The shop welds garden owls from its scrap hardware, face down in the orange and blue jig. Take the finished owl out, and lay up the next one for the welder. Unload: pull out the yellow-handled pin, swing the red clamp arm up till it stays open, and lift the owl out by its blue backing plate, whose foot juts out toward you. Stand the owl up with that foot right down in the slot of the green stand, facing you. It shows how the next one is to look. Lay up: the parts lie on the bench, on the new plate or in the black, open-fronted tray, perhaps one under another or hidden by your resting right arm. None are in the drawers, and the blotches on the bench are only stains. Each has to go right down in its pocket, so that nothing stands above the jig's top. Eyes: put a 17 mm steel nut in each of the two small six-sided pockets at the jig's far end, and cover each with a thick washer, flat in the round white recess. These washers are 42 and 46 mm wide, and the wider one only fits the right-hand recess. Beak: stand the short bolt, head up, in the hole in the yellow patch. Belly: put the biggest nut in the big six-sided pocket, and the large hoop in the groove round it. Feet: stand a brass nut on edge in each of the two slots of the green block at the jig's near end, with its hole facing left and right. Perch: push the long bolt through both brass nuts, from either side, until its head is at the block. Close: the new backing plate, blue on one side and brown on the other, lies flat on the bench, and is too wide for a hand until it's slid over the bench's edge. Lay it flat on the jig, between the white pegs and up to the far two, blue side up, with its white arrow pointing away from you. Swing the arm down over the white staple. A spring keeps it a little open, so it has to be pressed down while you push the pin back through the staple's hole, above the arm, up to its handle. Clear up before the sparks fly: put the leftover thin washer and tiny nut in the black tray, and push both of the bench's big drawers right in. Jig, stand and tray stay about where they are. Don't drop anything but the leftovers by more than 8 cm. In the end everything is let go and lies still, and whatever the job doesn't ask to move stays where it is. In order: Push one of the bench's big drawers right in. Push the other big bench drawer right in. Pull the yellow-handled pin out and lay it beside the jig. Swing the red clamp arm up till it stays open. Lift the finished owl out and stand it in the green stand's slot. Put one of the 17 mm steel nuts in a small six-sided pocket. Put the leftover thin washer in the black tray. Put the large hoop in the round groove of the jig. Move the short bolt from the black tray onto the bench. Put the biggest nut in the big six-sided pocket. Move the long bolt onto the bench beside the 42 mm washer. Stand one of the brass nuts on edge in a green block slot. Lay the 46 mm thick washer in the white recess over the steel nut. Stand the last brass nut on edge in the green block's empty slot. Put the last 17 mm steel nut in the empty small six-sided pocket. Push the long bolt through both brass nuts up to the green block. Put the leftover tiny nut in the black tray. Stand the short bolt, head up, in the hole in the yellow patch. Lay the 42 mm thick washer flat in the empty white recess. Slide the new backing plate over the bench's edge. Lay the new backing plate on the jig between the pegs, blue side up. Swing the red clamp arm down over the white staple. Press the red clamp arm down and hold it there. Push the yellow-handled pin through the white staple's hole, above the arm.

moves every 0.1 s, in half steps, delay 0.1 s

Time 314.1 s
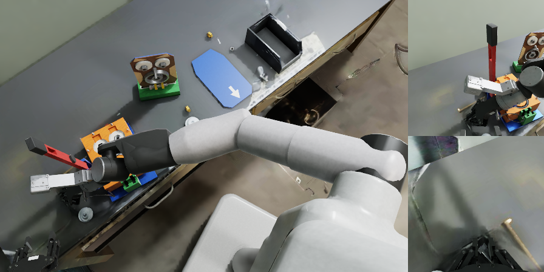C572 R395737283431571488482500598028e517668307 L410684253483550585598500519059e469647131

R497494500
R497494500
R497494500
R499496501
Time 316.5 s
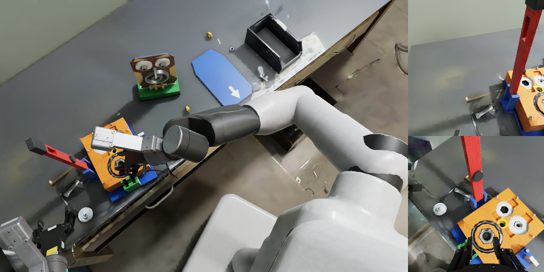C572 R448703305434575506513504599031e562677331 L407710270462564567588501548063e465667151

R582532610496514493500 L505580562490478490500
R581532611496514493500e606436539 L504566552490482493500
R581536614497514491500e597428534 L502546537493486496500
R578534617497514491500 L504530527497492497500
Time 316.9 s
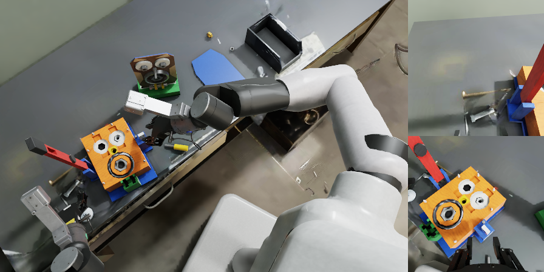C572 R464708326437577508522507597031e582666339 L407724280457570557580501560063e467678166

R576536621497514491500 L501514513
R575536623499516490500 L501506504
R572538622499516490500
R571536621499516493500
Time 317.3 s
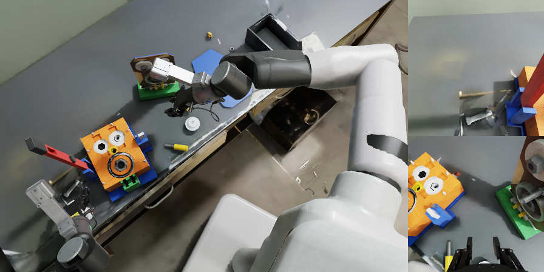C572 R477714349442581511531509595031e595653342 L407726281456571556579500562063e467680170

R569536625500518492500e531464498
R568536624500518489500e520482497
R564534620497518491500
R562530624499518493500
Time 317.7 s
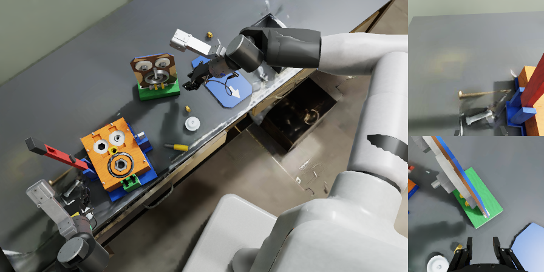C572 R490721373448584517542508590031e599647342 L407726281456571556579501562063e467680170

R559526629501520493500
R556524627503522492500
R549520622503522494500
R545518621501522496500e470542498
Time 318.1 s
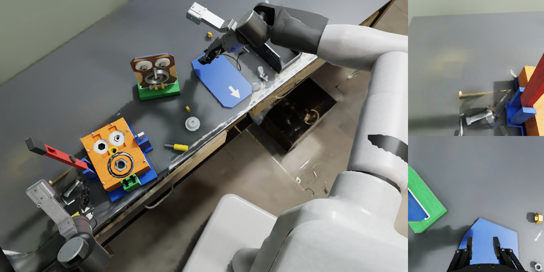C572 R501725399455586526554503584031e597649342 L407726281456571556579501562063e467680170

R538514605501522496500e466540500
R527508588501520499500
R518504561501512499500
R512502541501510499500
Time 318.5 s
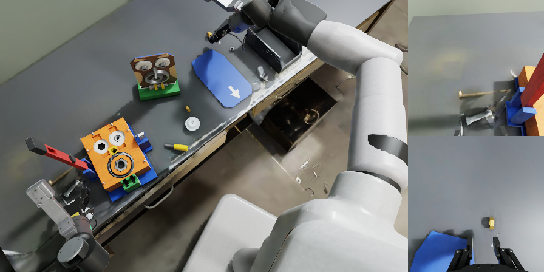C572 R508727417462587532564500577031e592654342 L407726281456571556579501562063e467680170

R504502518
R501502507
hold
hold
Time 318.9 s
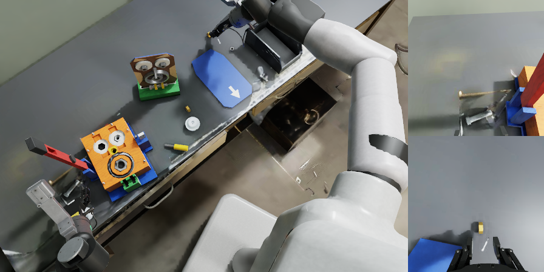C572 R509727420463586534566499575031e590655343 L407726281456571556579501562063e467680170

R500504497
R500504497
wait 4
R494520506500498500491 L496502504497512500477
R486538511500496500491 L493504507496524499477
R479540512499496501493 L483504503494528500485
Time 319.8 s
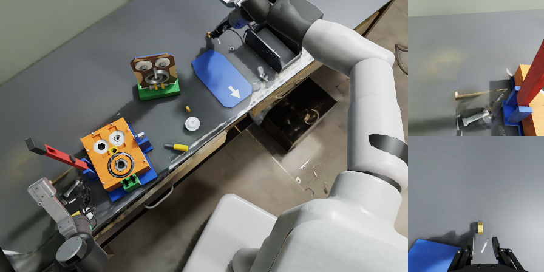C572 R508732421463587533565499576024e587657343 L408727283462572559584500554044e465677170

R479532512 L480504503494532500500
R481524513 L482504504494532500500
R483522508 L479502504494532500500
R489510506 L482504507494532500500
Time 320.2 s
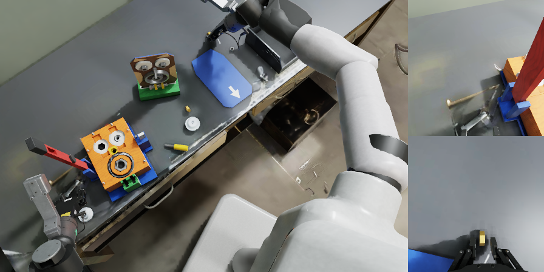C572 R505738423462587532564500577023e582660343 L406728284478574564595500531041e458669172

R494502503 L480502505494532500500
R497496503 L483502508494532500500
L482502507496532501500
L484508510497526500500
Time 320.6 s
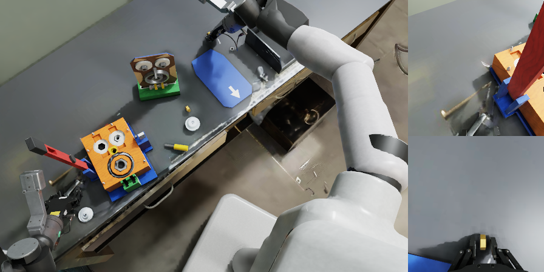C572 R505739423462587532564500576023e580660343 L404729286495576565600501507041e453662178

L486514508497518500500
L493522513497510500500
L496528513
L501528513
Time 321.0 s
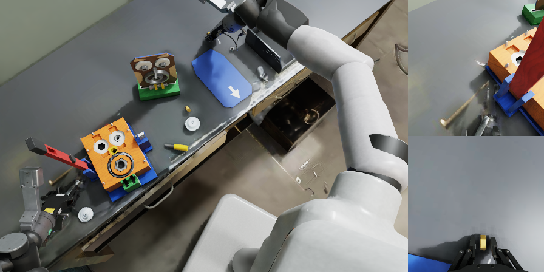C572 R504738423462587532564500576023e580660343 L402733288500577564600501498041e452660186

L503528511
L503520506
L504510501
hold
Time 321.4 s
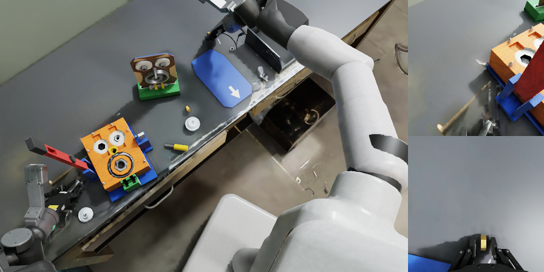C572 R504738423462587532564500577023e580660343 L402737290500577564600501498041e453661189

hold
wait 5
R500500500500500500477 L500500500500500500465
R500500500500500500477 L499500499500500500465
R500500500500500500488 L499500499500500500477
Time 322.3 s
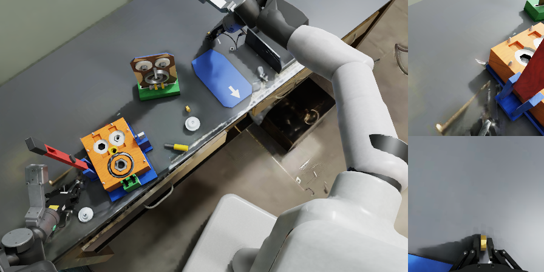C572 R504738423462587532564500577008e580660343 L402737290500577564600501498012e453661189

R500500500500500500493 L500500500500500500495
R500500500500500500493
R500500500500500500493
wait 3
R500482500
R500462500
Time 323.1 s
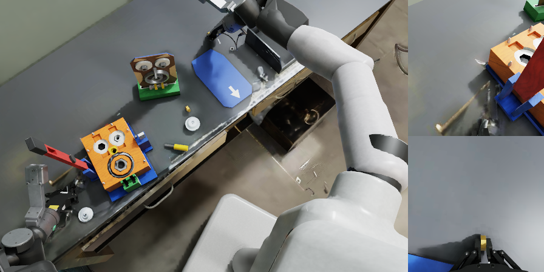C572 R504737423462587532564500577008e581659343 L402737290500577564600501498010e453661189

R500446492499488496493 L497500497500494500500
R500440480497476494493 L496500493500488500500
R492430455499464493493 L496500490500484500500
R489428432500454489493 L496502490500484500500
